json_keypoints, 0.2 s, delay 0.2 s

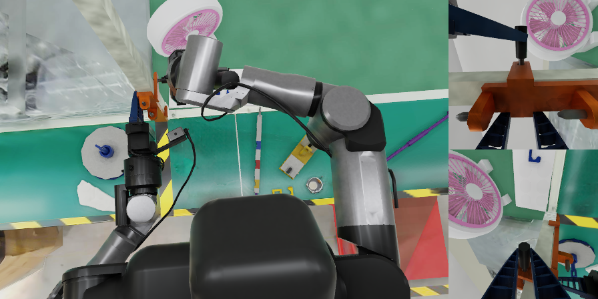R 471 104 242, 33 25 -91, -94 2 -34, 16. L 431 197 236, 100 -1 0, 0 0 -100, 28. Camera 129 3 1147, 17 -1 -99, -8 -100 0
{"right": {"points": [431.5, 73.9, 351.2, 487.8, 103.8, 247.9, 454.1, 104.4, 235.9]}, "left": {"points": [311.2, 197.6, 235.8, 431.2, 197.0, 211.6, 431.2, 196.8, 259.8]}}

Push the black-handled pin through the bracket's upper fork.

{"right": {"points": [431.5, 81.4, 351.1, 480.5, 111.8, 245.4, 461.6, 112.2, 238.6]}, "left": {"points": [311.2, 197.5, 235.7, 431.2, 196.9, 225.7, 431.2, 196.9, 245.7]}}
